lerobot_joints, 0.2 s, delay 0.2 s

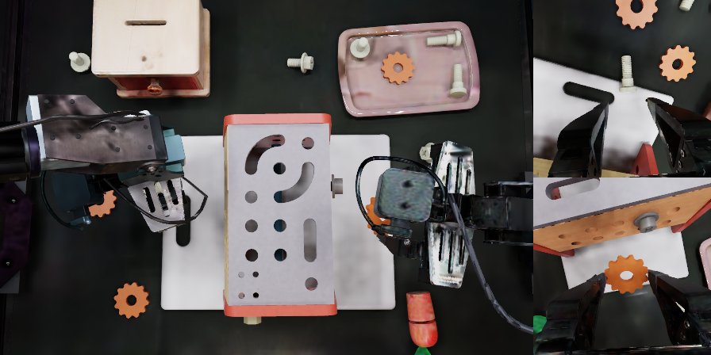R joints -3 -20 44 -1 38 6, 21 -141 141, 4 46 -89, 99 -15 -4, 49. L joints 13 8 25 1 68 173, 69 161 60, -7 18 -98, 94 34 -1, 43. Camera 1 4 698, 12 1 -99, 0 -100 -1
{"right_j1.pos": -3.0, "right_j2.pos": -20.3, "right_j3.pos": 44.1, "right_j4.pos": -0.9, "right_j5.pos": 37.7, "right_j6.pos": 5.7, "right_grip.pos": 80, "left_j1.pos": 12.7, "left_j2.pos": 8.1, "left_j3.pos": 25.3, "left_j4.pos": 0.7, "left_j5.pos": 68.2, "left_j6.pos": 173.1, "left_grip.pos": 70}

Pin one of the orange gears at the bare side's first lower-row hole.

{"right_j1.pos": -3.0, "right_j2.pos": -20.3, "right_j3.pos": 44.1, "right_j4.pos": -0.9, "right_j5.pos": 37.7, "right_j6.pos": 5.7, "right_grip.pos": 10, "left_j1.pos": 13.5, "left_j2.pos": 9.6, "left_j3.pos": 27.0, "left_j4.pos": 0.7, "left_j5.pos": 64.8, "left_j6.pos": 173.9, "left_grip.pos": 70}
